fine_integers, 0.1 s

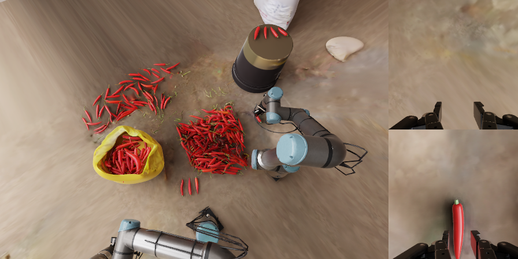R 339 -447 53, 0 -1 -100, 28 96 -1, 34. L 220 689 217, 0 0 -100, -76 65 0, 49. Camera 200 232 1328, 24 -19 -95, -61 -79 0
33907,-44696,5336,4508,31040,-94,3448,21992,68912,21679,-13188,28468,3,4940

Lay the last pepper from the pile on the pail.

33431,-44585,3056,4470,31052,-84,3482,21983,68916,21685,-13183,28473,0,4954
